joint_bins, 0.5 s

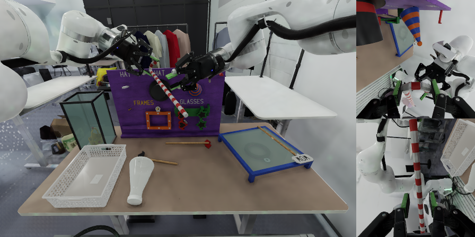R joints 14 9 5 -96 73 90 -24, 478 18 402, -36 89 -26, 26 -17 -95, 36. L joints -33 17 32 -75 -68 83 -4, 592 92 433, -15 -85 -51, 7 -52 85, 53. Camera -74 -17 558, 88 2 -48, 1 -100 -4

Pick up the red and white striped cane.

132 129 131 126 130 134 126 113 128 128 128 128 128 128 128 42
